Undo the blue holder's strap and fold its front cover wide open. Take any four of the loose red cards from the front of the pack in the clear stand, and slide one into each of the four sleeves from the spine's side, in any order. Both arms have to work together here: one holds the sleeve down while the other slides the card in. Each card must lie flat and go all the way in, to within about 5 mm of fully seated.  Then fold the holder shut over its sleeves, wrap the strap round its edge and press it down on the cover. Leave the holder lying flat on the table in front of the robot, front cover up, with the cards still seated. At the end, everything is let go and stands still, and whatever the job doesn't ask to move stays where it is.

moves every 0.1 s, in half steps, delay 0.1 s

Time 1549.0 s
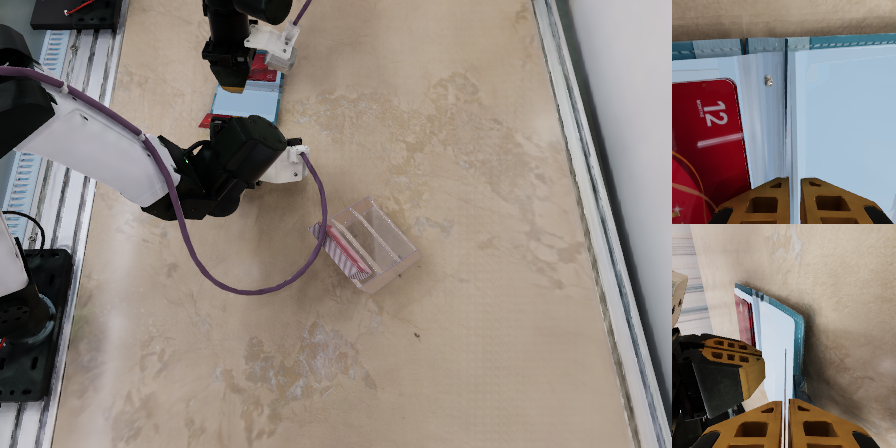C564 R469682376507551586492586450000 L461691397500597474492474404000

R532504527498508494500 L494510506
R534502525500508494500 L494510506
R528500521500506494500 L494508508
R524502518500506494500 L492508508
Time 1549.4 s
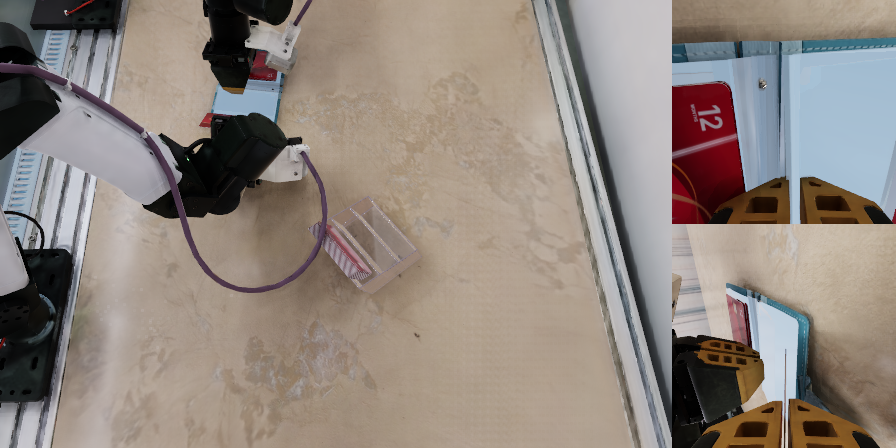C564 R469683376507552585491585449000 L461691397500596474491474404000

R524500518500506494500 L492508508
R524500518500506494500 L492508508
R524500518500506494500 L494508508
R524500518500504494500 L494508508
R524500518500506494500 L492508508
R524500518500504494500 L492508506
R524500518500504494500 L492508508
R524500518500504494500 L492508508
R528500513500506494500 L492508508
R530502509500508496500 L494508508
R530502507498508496500 L492508508
R532504503498510496500 L492508508
R536504497498512498500 L492508508
R536506495498512498500 L492508508
R534506497498510498500 L492508508
R532506499498510498500 L492508508
R532504499498510496500 L492508508
R530504499498510496500 L494508508
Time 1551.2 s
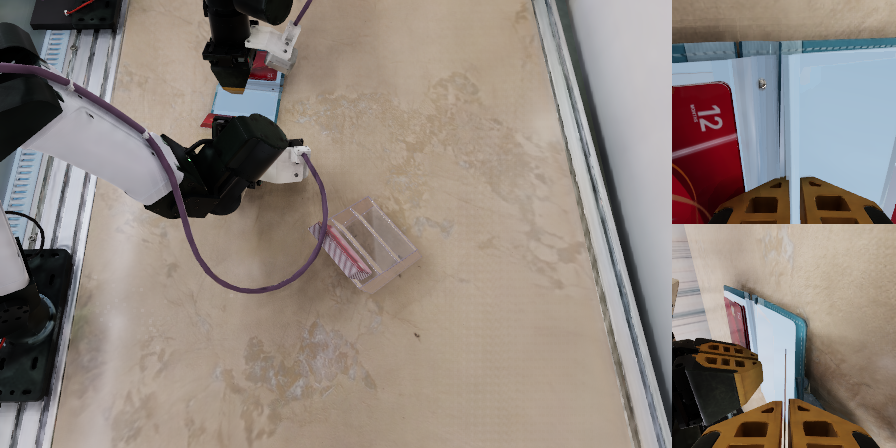C564 R470683376507552585490585449000 L461691397500596474491474404000

R530504499498510496500 L492508508
R530504499498510496500 L492508508
R530504499498510496500 L492508508
R530504499498510496500 L492508508
R528502501498508496500 L494508508
R526498502500506496500 L492508508
R518496502 L492508508
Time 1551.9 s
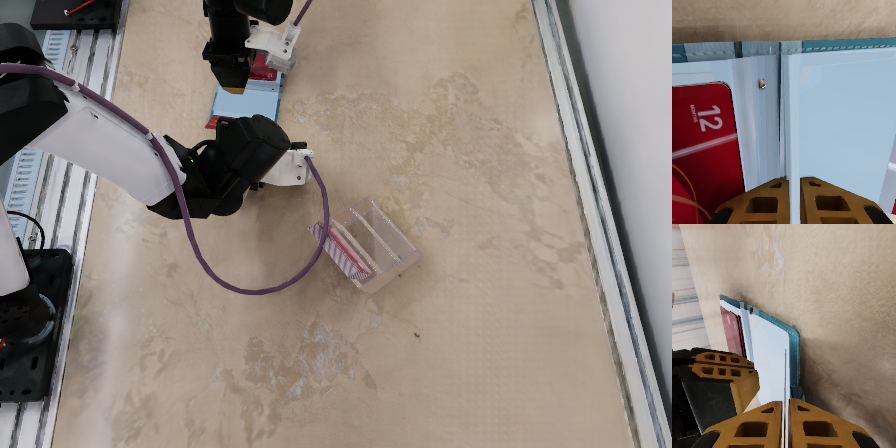C564 R472684376510553584489585448000 L461691397500596474491474404000

R510502500 L492508508
R506504498 L494508508
R506504498 L494508508
R506504498 L492508508
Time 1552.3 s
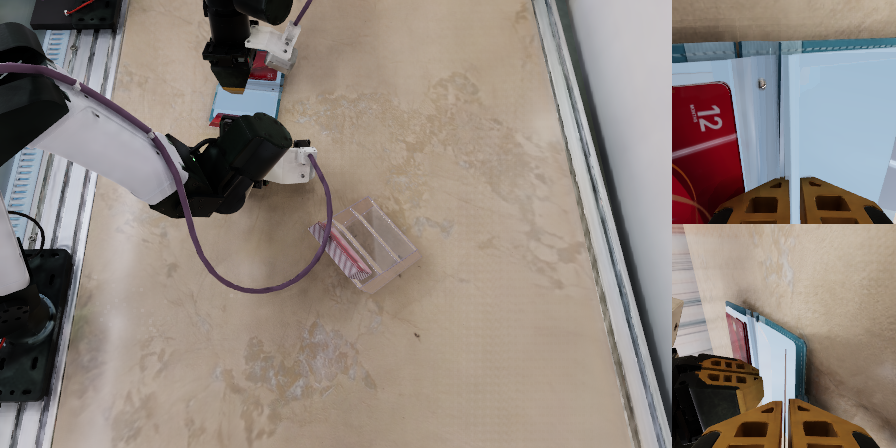C564 R473684376511552584489585449000 L461691397500596474491474404000

R504504498 L492508506
R504504500 L492508508
R504504500 L494508508
R504504498 L492508508
R504504498 L492508508
R504504498 L492508508
R504504498 L492508508
R504504498 L492508508
L494508508
L492508508
L492508508
L492508508
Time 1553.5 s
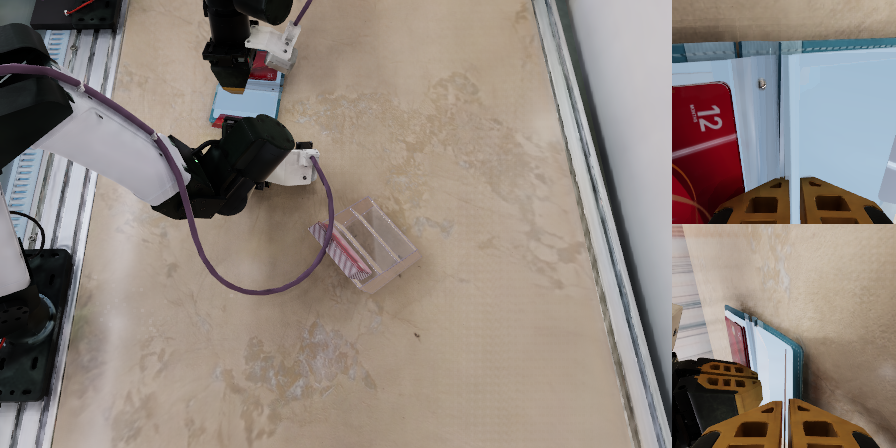C564 R474684376511552584489585449000 L461691397500596474491474404000

R500500506500500498500 L492508508
R502498512 L494508508
R504498516 L492508508
R504496520500498496500 L492508508
R498498522502496494500 L492508508
R494498520 L492508508
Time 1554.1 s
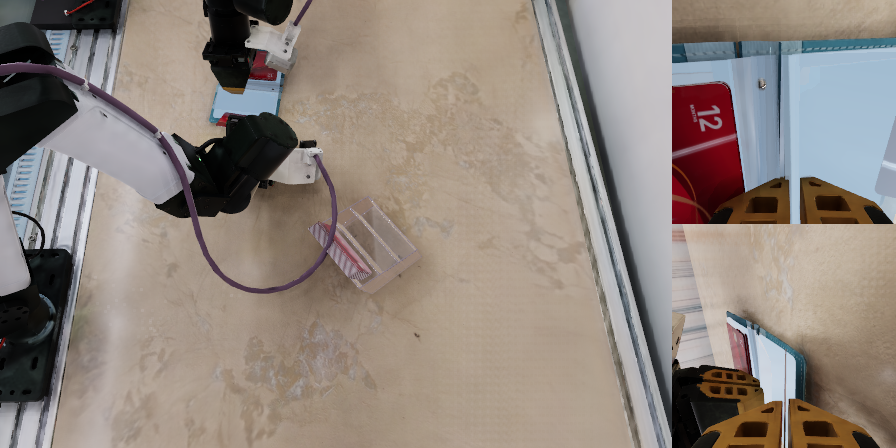C564 R475684377512552584489585449000 L461691397500596474491474404000

R490498522502496496500 L492508508
R492496524 L492508508
R492496522 L492508508
R494496516 L492508508
